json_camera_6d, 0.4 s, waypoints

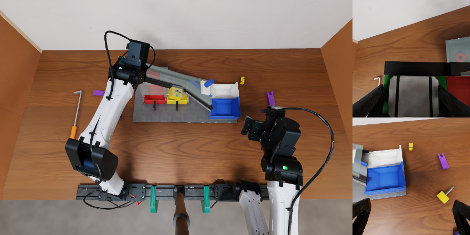R 310 13 685, 14 -50 86, 98 17 -6, 96. L -189 -202 738, -36 -37 86, 88 16 44, 60. Camera 891, -1 -32 -95
{"right": {"position": [0.310, 0.013, 0.685], "rotation": [0.114, -0.852, -0.512, 0.983, 0.170, -0.065], "gripper": 0.096}, "left": {"position": [-0.189, -0.202, 0.738], "rotation": [0.304, -0.915, -0.267, 0.883, 0.165, 0.440], "gripper": 0.060}}

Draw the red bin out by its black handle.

{"right": {"position": [0.310, 0.013, 0.686], "rotation": [0.110, -0.850, -0.515, 0.984, 0.167, -0.065], "gripper": 0.096}, "left": {"position": [-0.180, -0.205, 0.710], "rotation": [0.309, -0.912, -0.270, 0.879, 0.166, 0.446], "gripper": 0.058}}
